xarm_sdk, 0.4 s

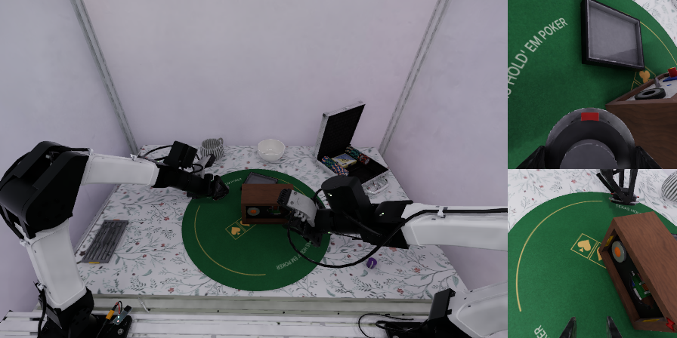R 223 -80 142, 39 72 -57, 92 -33 21, 23. L 390 133 80, 37 -61 -70, -34 -79 50, 67. Camera -167 -1 655, 76 2 -65, 2 -100 0
right.set_servo_cartesian([222.6, -79.6, 141.5, 159.9, -52.4, 86.2])
right.set_gripper_position(210)
left.set_servo_cartesian([389.5, 132.8, 79.7, 144.4, -30.0, -3.6])
left.set_gripper_position(605)

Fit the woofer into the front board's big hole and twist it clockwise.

right.set_servo_cartesian([204.3, -26.9, 168.5, 163.8, -69.5, 75.9])
right.set_gripper_position(202)
left.set_servo_cartesian([343.8, 115.0, 113.1, 125.2, -25.1, 4.0])
left.set_gripper_position(501)
